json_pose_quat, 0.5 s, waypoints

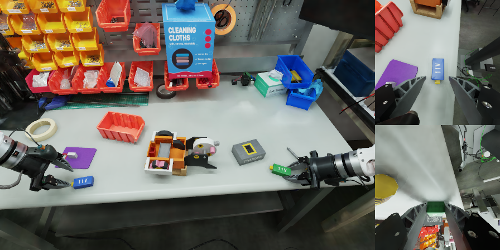R 435 -376 13, 34 62 -71, -88 48 0, 32. L 476 364 55, 4 -47 -88, -100 -10 1, 47. Camera 96 17 658, 68 -8 -73, -12 -99 0
{"right": {"position": [0.435, -0.376, 0.013], "rotation": [0.328, -0.469, 0.796, 0.195], "gripper": 0.032}, "left": {"position": [0.476, 0.364, 0.055], "rotation": [0.166, 0.720, -0.650, 0.177], "gripper": 0.047}}

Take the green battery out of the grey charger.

{"right": {"position": [0.436, -0.376, 0.013], "rotation": [0.329, -0.466, 0.798, 0.197], "gripper": 0.048}, "left": {"gripper": 0.048}}
